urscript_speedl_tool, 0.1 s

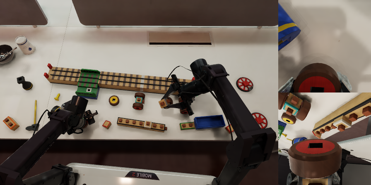R 108 706 297, -74 66 -13, 38 25 -89, 31. L -264 834 249, -11 96 25, 89 -1 46, 51. Camera 878, 0 90 44, 100 0 0

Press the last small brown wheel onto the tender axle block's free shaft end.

speedl(in_tool([0.000, 0.000, 0.000, 0.00, 0.00, 0.00]), a=5) # right
rq_move(255) # right
speedl(in_tool([0.040, 0.088, -0.126, -0.22, 0.11, 0.48]), a=5) # left
rq_move(224) # left
